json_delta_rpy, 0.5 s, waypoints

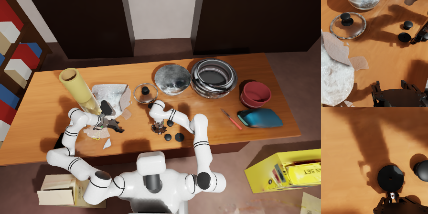R 348 -23 10, 1 0 -100, 0 -100 0, 14. L 359 221 102, 24 -35 -90, -82 -58 0, 61. Camera -109 -41 1102, 51 1 -86, -3 -100 -2

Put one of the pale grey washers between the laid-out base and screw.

{"right": {"position": {"x": -9.5, "y": -45.1, "z": 45.5}, "rotation": {"roll": 0.0, "pitch": 0.2, "yaw": -0.2}, "grip": 0.00}, "left": {"position": {"x": 0.0, "y": 0.2, "z": 0.2}, "rotation": {"roll": 0.1, "pitch": 0.0, "yaw": 0.1}}}
